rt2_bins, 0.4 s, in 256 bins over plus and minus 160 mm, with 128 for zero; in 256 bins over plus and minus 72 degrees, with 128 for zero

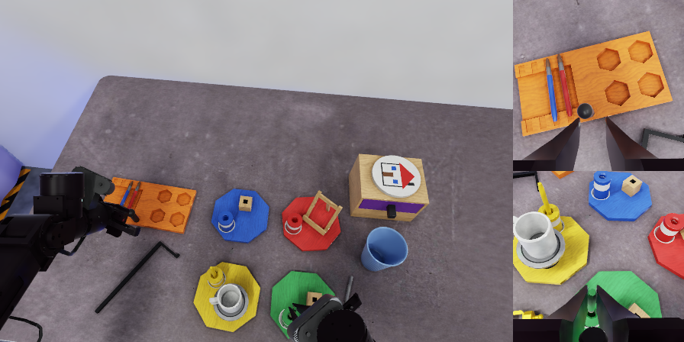R 244 -58 151, 50 50 -71, 71 -70 1, 8. L 402 328 133, 55 -7 -83, -27 -96 -10, 21. Camera 152 -4 782, 51 7 -86, 12 -99 -1

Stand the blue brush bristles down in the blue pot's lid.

0 128 128 128 128 128 128 255 155 174 85 113 149 142 211
